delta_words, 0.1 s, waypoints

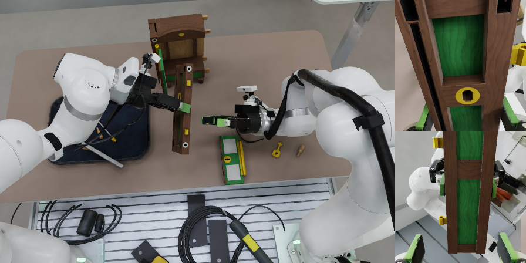R 18 963 491, -90 -39 -19, -43 77 47, 85. L -54 922 511, 85 53 -5, 45 -76 -47, 73. Camera 1156, -1 90 43, 100 1 0

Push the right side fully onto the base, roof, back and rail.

R left 12 tipaway 0 L near 2 tipright 1 close 40
